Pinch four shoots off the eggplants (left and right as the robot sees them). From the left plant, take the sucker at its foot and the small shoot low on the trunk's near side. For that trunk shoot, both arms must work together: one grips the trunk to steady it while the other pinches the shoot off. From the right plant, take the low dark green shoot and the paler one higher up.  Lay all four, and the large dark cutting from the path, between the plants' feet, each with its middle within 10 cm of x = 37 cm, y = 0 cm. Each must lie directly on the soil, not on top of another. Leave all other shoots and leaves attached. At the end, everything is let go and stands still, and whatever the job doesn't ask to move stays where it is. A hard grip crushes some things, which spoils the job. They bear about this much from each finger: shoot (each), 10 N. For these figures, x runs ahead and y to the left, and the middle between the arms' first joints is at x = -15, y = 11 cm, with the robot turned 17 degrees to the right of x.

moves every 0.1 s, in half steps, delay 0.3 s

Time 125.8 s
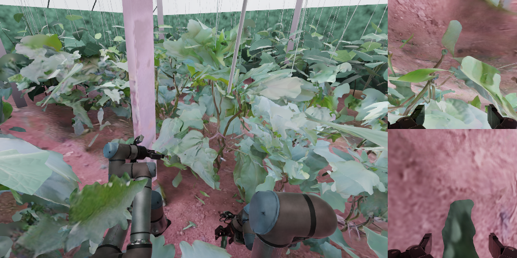C527 R539766426460591512409459503080 L451666495562549562426511566088

R502494499
R502492499
R501492502
R502494503
R502496503
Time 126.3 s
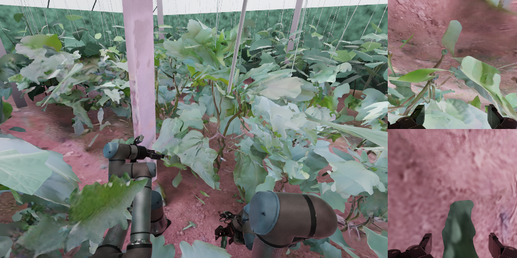C527 R539766426460591512409459503080 L451666495562549562426511566088

R502496503
hold
R499498503500500500483
R498498501500500500483
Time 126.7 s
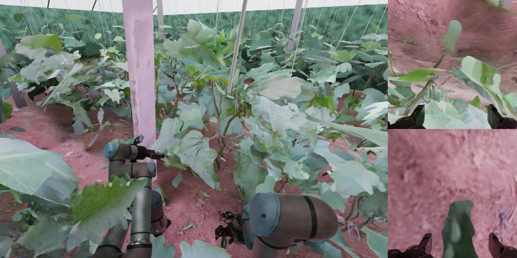C527 R539766426460591512409459503080 L451666495562549562426511566088

R498498501500500500483
R500500500
hold
hold
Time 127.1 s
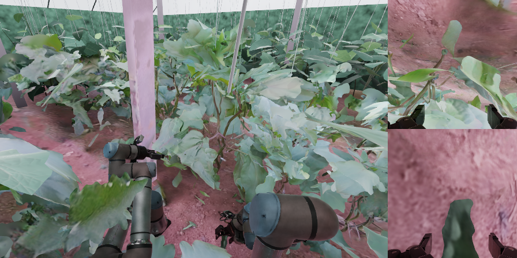C527 R539765427460591512409459503066 L451666495562549562426511566088

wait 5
R499502498
R499504498
R497504499
R500500500
hold
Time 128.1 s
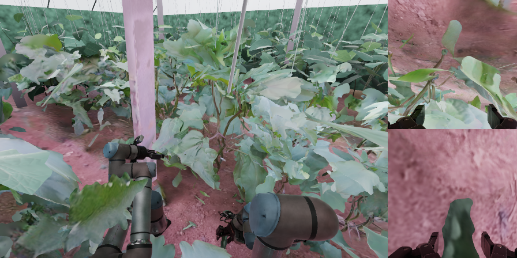C527 R539765427460591512409459503063 L451666495562549562426511566088

R502498499
R503496501
R502498503
R502498503
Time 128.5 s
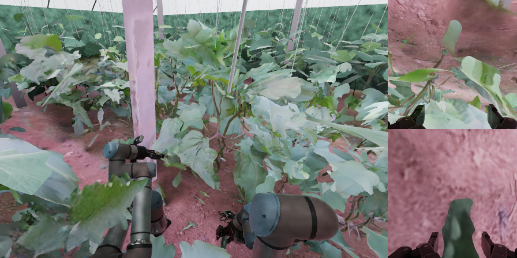C527 R539765427460591512409459503063 L451666495562549562426511566088

R500498504
R502498503
hold
hold
